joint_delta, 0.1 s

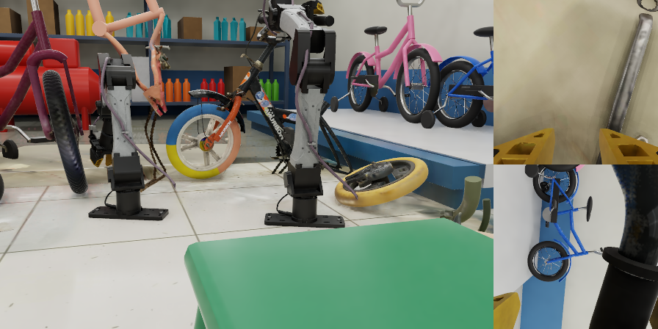R joints 18 82 105 -29 65 -91, 360 -274 512, 68 -73 -4, 10 4 99, 87. L joints 28 112 77 -28 -12 -18, 393 478 55, 30 39 -87, 75 -66 -4, 30. Camera -1040 -187 361, 97 10 -20, 10 -99 1

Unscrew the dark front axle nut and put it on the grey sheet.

R577454488512569489501 L482389395542545573501
